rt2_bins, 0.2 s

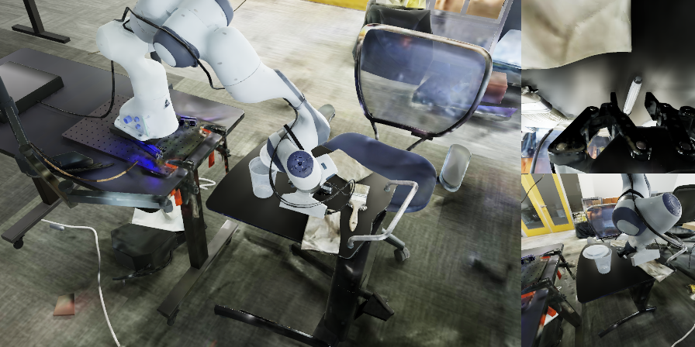R 565 53 14, -6 59 -81, -100 -9 0, 44. Camera 873 -951 1014, -33 67 -67, 90 45 0

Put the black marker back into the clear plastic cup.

0 128 128 128 128 128 128 128
